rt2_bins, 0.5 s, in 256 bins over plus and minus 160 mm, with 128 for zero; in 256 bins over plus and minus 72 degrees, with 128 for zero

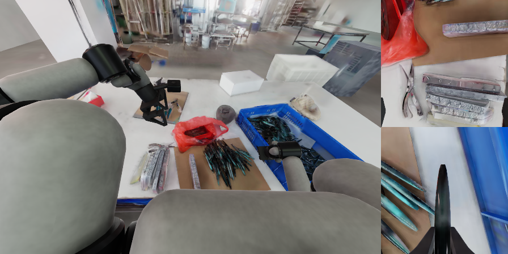R 444 -346 86, 49 -8 -87, 1 -100 9, 11. L 429 149 356, 4 -42 -91, -100 -10 0, 89. Base. Camera 65 62 676, 69 -2 -72, 1 -100 4

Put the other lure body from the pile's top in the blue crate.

0 136 91 181 123 127 141 240 128 128 128 128 128 128 1 128 128 128
